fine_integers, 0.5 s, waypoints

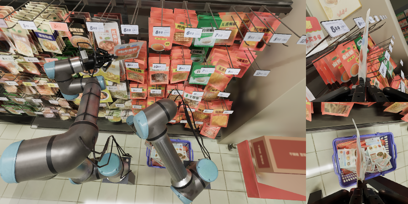R 303 92 656, -9 -37 -92, -19 -90 38, 2. L 486 262 1391, 52 -84 -14, -79 -41 -45, 4. Camera -129 43 1941, 53 1 -85, 5 -100 2
30258,9220,65606,27367,-2860,-791,171,48645,26234,139147,15638,-14512,17921,412

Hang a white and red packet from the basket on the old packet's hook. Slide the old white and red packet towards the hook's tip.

30262,9226,65634,27380,-2864,-807,45,42605,25875,140857,17082,-12601,17646,10
